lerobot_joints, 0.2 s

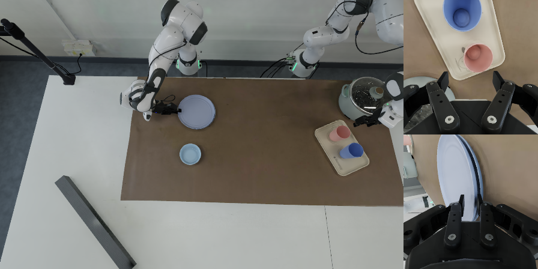R joints 28 25 -61 -129 58 87 -70, 414 -448 41, -6 81 -58, 4 -58 -82, 25. L joints 9 0 2 -112 -7 111 13, 541 522 204, 1 -11 -99, 7 -99 11, 74. Camera 953 -294 1300, -30 -1 -95, -2 100 0
{"right_j1.pos": 27.8, "right_j2.pos": 25.1, "right_j3.pos": -61.2, "right_j4.pos": -129.5, "right_j5.pos": 57.6, "right_j6.pos": 86.7, "right_j7.pos": -69.9, "right_grip.pos": 28, "left_j1.pos": 8.8, "left_j2.pos": -0.4, "left_j3.pos": 1.9, "left_j4.pos": -112.3, "left_j5.pos": -7.1, "left_j6.pos": 111.1, "left_j7.pos": 12.7, "left_grip.pos": 84}

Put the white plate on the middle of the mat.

{"right_j1.pos": 27.6, "right_j2.pos": 25.3, "right_j3.pos": -61.0, "right_j4.pos": -129.3, "right_j5.pos": 57.7, "right_j6.pos": 86.6, "right_j7.pos": -70.0, "right_grip.pos": 0, "left_j1.pos": 9.0, "left_j2.pos": -1.5, "left_j3.pos": 2.0, "left_j4.pos": -112.8, "left_j5.pos": -5.9, "left_j6.pos": 110.3, "left_j7.pos": 12.4, "left_grip.pos": 100}
